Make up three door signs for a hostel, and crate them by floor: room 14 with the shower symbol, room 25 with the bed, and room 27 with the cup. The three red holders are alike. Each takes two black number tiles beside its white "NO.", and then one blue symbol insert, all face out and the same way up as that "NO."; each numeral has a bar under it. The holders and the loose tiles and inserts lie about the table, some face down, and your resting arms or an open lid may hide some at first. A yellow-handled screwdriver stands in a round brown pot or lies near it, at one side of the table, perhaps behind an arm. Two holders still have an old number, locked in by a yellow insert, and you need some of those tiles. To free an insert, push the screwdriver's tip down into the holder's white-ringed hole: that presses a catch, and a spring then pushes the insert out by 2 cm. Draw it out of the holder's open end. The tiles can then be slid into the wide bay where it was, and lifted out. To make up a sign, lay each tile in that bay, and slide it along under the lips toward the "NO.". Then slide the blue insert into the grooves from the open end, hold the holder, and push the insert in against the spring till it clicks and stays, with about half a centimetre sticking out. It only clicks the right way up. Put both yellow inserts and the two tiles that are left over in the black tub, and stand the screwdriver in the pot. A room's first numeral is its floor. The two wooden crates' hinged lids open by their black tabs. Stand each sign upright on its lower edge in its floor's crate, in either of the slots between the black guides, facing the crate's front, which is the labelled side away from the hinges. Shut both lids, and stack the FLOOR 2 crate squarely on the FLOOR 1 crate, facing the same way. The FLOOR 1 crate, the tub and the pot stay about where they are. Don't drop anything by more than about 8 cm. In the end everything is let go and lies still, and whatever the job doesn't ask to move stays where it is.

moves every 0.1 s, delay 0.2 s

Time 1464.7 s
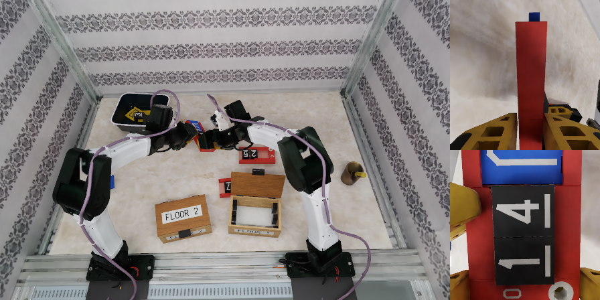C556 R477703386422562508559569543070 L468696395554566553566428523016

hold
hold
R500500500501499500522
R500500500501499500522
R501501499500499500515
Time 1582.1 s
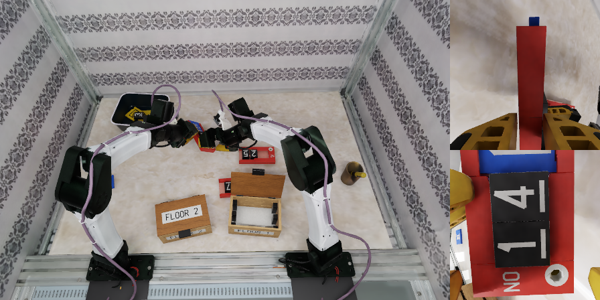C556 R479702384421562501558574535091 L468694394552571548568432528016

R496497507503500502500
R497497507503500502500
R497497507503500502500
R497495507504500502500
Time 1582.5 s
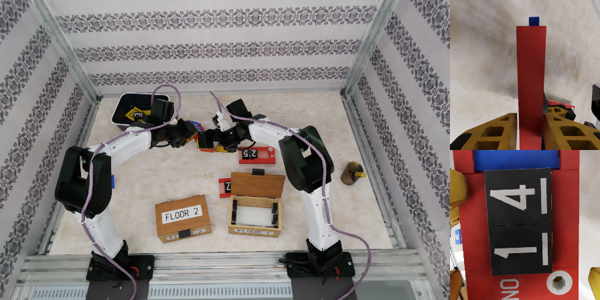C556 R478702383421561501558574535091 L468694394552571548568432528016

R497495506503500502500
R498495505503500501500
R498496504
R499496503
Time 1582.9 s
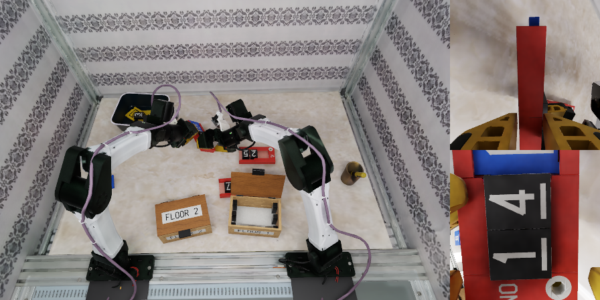C556 R477702384421561501557574536091 L468694394552571548568432528016

R499496503
R499496502
R499498502
hold
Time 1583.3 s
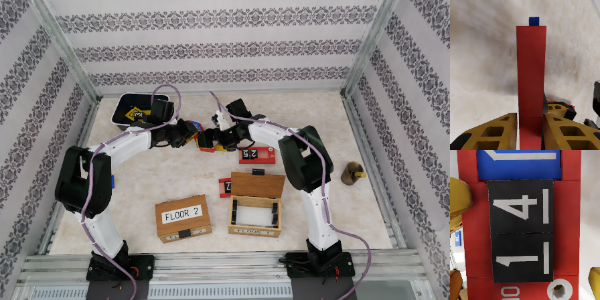C556 R477702385420560502557574537091 L468694394552571548568432528016

hold
hold
hold
R500500499500500500469
R500500499500500500469
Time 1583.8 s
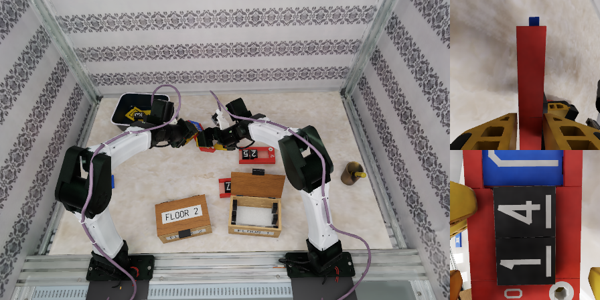C556 R477701385420560503557573537091 L468694394552571548568432528016

R500500499500500500483
R500500499500500500491
R500500499500500500490
R500500499500500500490
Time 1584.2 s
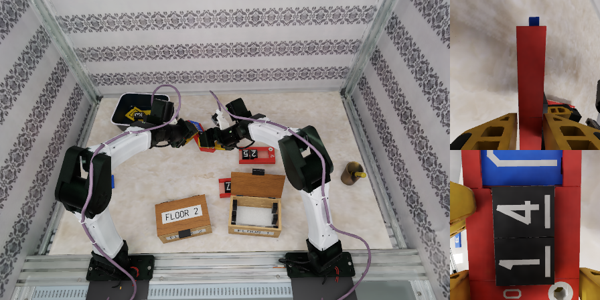C556 R477701385420561503557573537070 L468694394552571548568432528016

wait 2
L500500500500500500522
L500500500500500500522
L500501499499500500515
L499504497
R500499498 L498506496
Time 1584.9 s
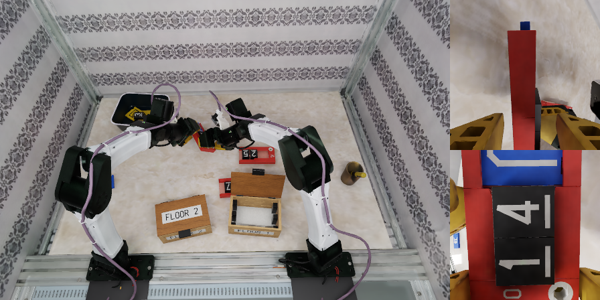C556 R477702386421561503558573537070 L468693396552570549567431526036

L498506496
L492503489496500501500
L486500483494501502500
L480491478495500502500
R500498499 L476483476496499502500
R499497500 L477479476498499502500
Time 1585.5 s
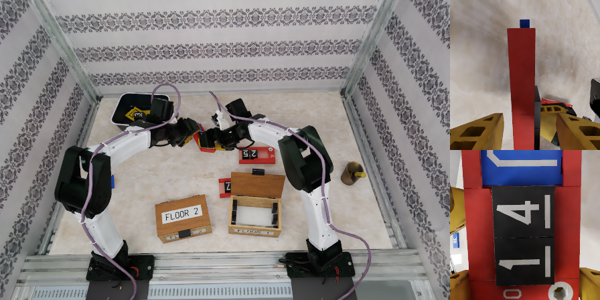C556 R477702385421561503558573537070 L467693394552571547568432528036

R499497500 L482488478497500502500
R499497500 L485496481497499503508
R499497500 L486501484497498503508
R499497500 L486501486498497503500
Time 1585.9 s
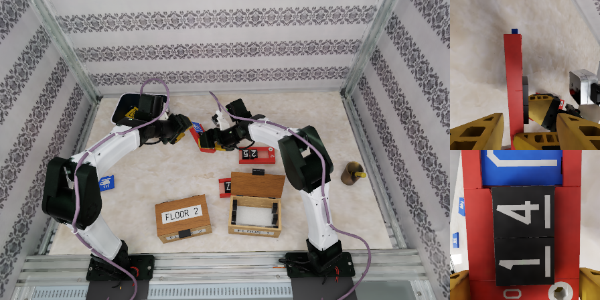C556 R477702385421561503558573537070 L463684391552569550567431526038

R499497500 L490504489498498503500
R499497500 L493510492498498503500
R499497500 L495516494497499503500
R499497500 L497518494497499503500
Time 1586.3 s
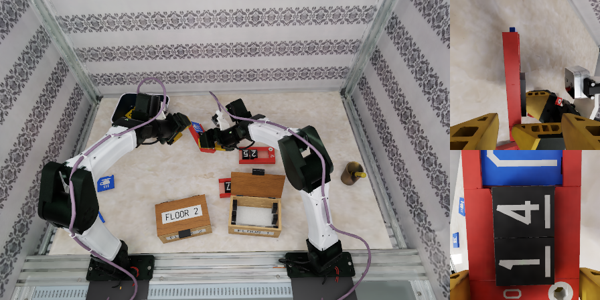C556 R477702385421561503558573537070 L462681390552569551567430526044

R500498500 L499519496497499503500
R500498501 L499519496497499503500
R500498501 L497518497497498503500
R500498501 L497518497497498503500
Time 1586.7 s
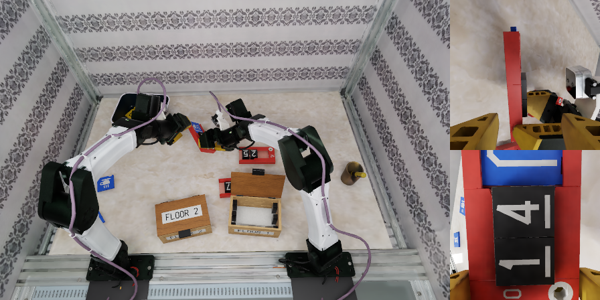C556 R477702385421561503557573537070 L462682390552569551567430526044

L497518497497498503500
R500498501 L497518497497498503500
L497518497497498503500
R500498501 L498516497497499503500
L499512499498499502500
L499506500
L499502500
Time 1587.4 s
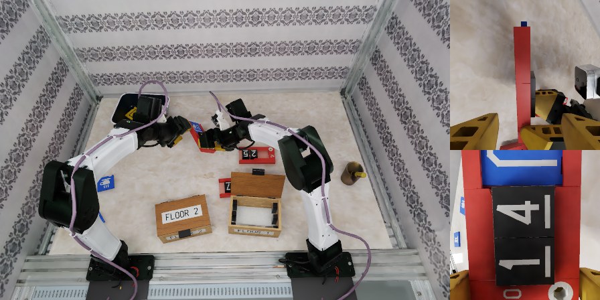C556 R477702385421561502557573537070 L461685389551571549568432528044

hold
hold
hold
hold
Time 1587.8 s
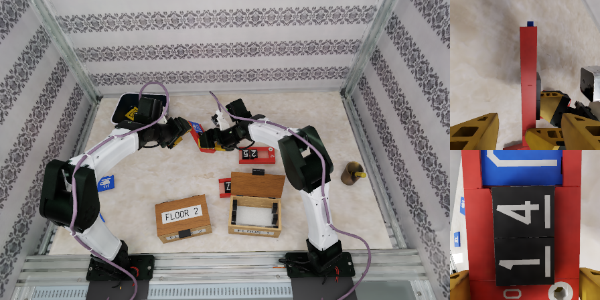C556 R477702385421561502557573537070 L461686389550571549568433528044

L505503504500500498500
L510507509501500497500
L513513511
L513515510499501498500
L511512508
L508508507
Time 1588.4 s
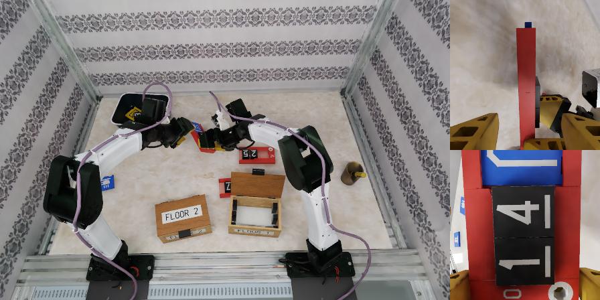C556 R477702385421561502557573537070 L464690391551571549568432528044

L506501506
L506500506
L506501506500500499500
L506505506
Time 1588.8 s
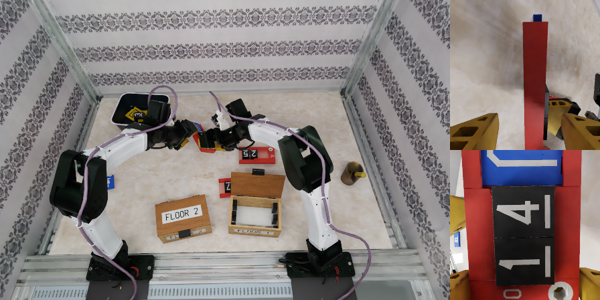C556 R477702385421561502557573537070 L466693392552571548568432528044

L505506506
L505501507
L504497507
L503495506
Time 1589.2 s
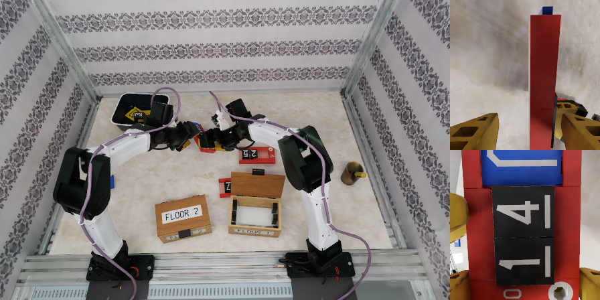C556 R477702385421561502557573537070 L467697392551572546568433529044

L502494505
L501494505
L501495505
L501495504
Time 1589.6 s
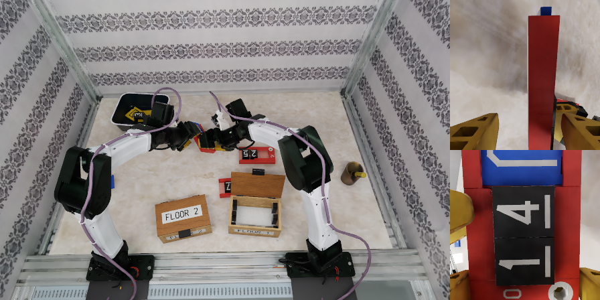C556 R477702385421561502557573537070 L467697393552572547568432529044

L501495504
L501495504
L501495504
L501495504
L501496503
L500498501
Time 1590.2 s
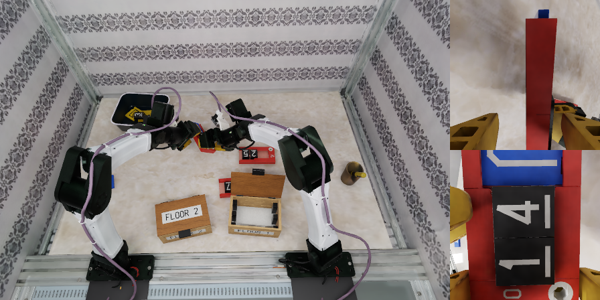C556 R477702385421561503557573537070 L468696393552571547567432529044

hold
hold
hold
L500501499499500500464
L500501499499500500464
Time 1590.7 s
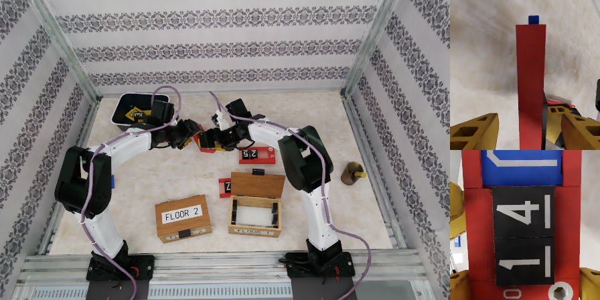C556 R477702385421561503557573537070 L468695394552571548567432528044

L500501499499500500481
L500501499499500500493
L500501499499500500493
L500501499499500500493
